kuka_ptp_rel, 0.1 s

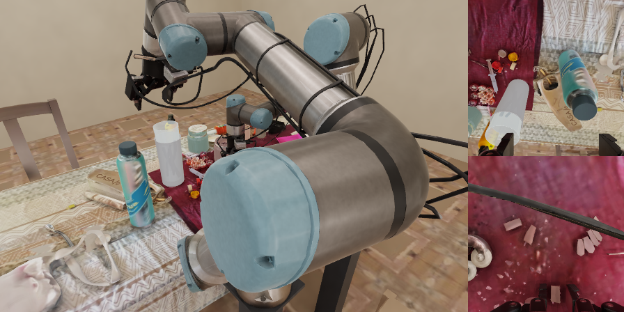R joints 96 -72 121 -139 -90 34, 472 -66 13, -1 0 -100, 47 88 0, 24. L joints 73 -127 112 -103 -83 -17, 371 314 425, 47 -1 -88, -3 100 -2, 87. Camera -324 626 688, 66 -56 -50, -65 -76 0

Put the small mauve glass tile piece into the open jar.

R: PTP_REL {A1 0.00, A2 0.06, A3 0.04, A4 -0.09, A5 0.00, A6 0.00}
R: GRIP(20.9)
